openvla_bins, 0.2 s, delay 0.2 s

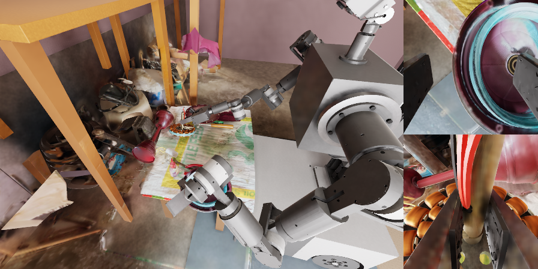R -103 -73 1023, -91 31 29, 17 -38 91, 14. L -51 224 694, -13 33 94, 78 -56 30, 61. Camera 744, 0 -74 -68

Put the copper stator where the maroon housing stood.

128 128 128 128 128 128 0 128 128 128 128 128 128 179
